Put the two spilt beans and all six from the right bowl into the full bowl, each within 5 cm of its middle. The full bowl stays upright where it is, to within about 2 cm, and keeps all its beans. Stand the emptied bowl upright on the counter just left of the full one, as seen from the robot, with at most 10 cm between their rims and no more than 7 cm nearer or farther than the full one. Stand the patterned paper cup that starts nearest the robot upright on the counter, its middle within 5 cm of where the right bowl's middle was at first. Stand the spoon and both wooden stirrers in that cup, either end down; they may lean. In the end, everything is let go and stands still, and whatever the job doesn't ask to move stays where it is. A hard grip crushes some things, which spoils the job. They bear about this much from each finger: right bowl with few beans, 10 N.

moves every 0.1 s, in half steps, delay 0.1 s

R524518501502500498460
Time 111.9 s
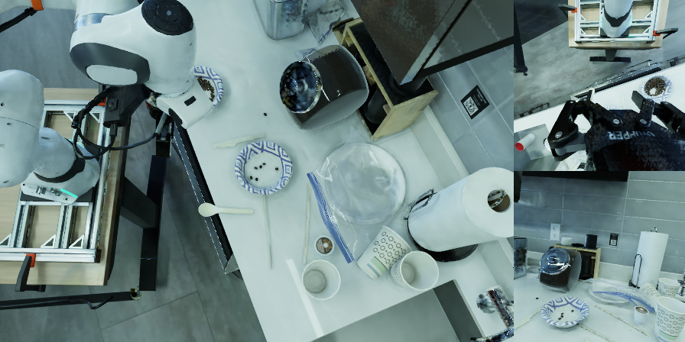C573 R448702333478597488498512599088e344620338

R548536503502498496460
R586564506504498492460
R612586507506498492460
R630600507508496492460
R638606505510498492460
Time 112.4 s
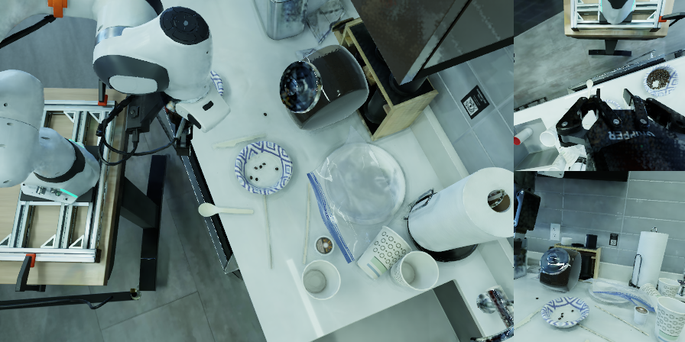C573 R459711334483598488497511599052e353618337

R646602505510498492468
R650598506510498490478
R654596506512496490487
R654596506512496490500
R654596504512494490500
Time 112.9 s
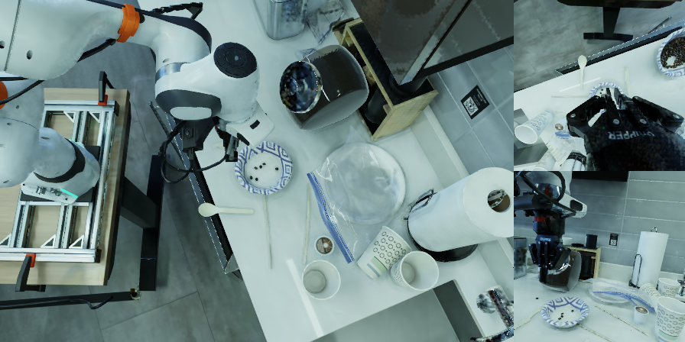C573 R483731335491599493496507600015e378618337

R656598504510494490500
R648594501510496490500
R642590501510496490500
R610574499508496494500
R582560496506496496500
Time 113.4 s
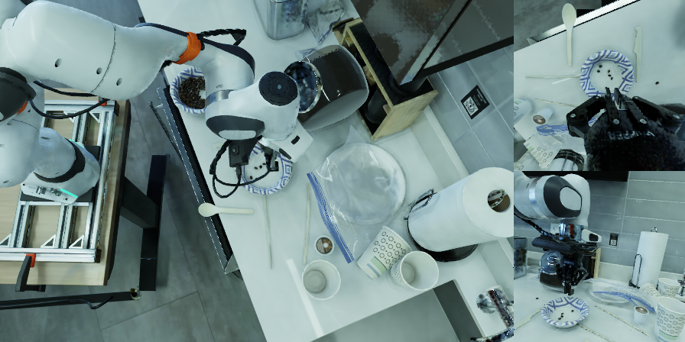C573 R507749337497600498494502600015e402625336

R554534497504498498500
R536512497
R524498497
R518492496
R514492496
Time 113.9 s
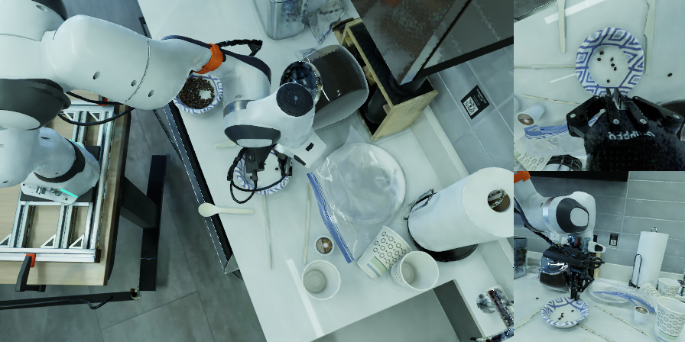C573 R514756337498600499493501600015e411630335

R512494496
R508496496
R504500496
hold
hold
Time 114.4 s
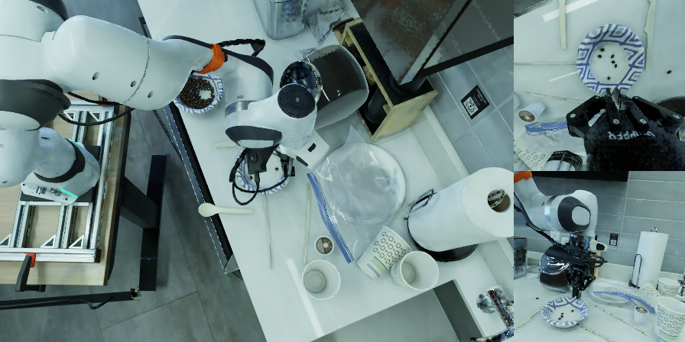C573 R515754337499600500493500600015e411630335

hold
hold
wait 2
R478510497500490500500
R460518497500484500500
R450522495500482500500
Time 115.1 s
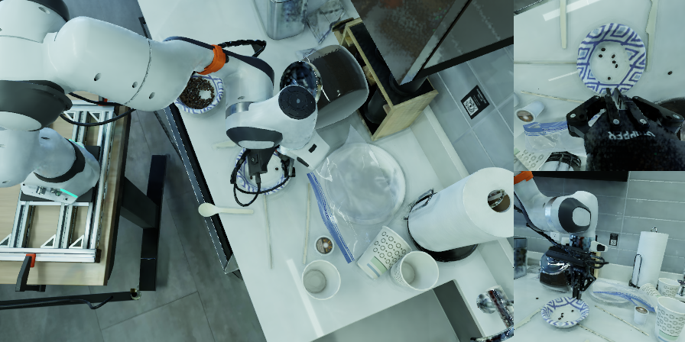C573 R515755336498600500490500600015e412631335

R458530495500488498500
R468530497500494496500
R478526499
R484524502
R490520502
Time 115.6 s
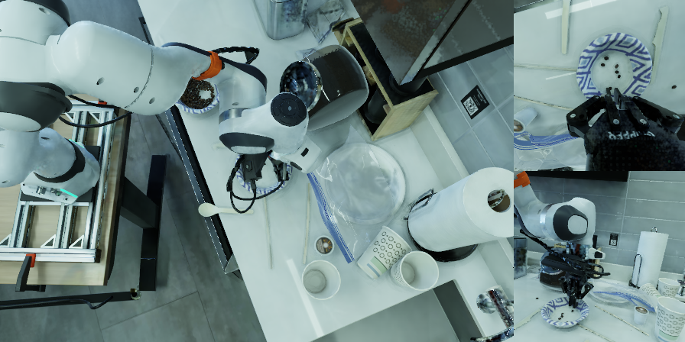C573 R510761336497600500484500599015e412631335

R492520502
R494522502
R494522500
R494520500
R494518500
